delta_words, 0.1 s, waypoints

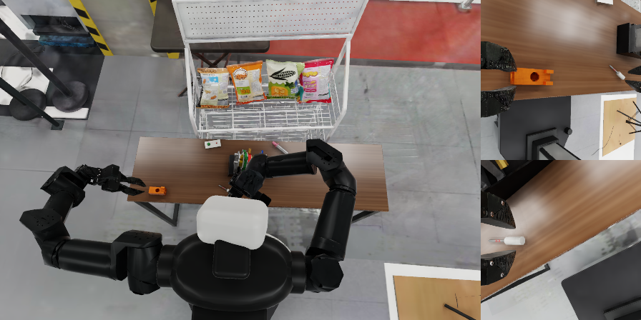R -42 1275 321, -22 97 13, -53 0 -85, 31. L -438 1244 328, 64 76 -3, -5 0 -100, 20. Camera 1327, -1 94 35, 100 1 0

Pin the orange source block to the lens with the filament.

R left 1 down 6 tipaway 1 tipleft 1 close 1 L away 1 tipaway 0 open 1
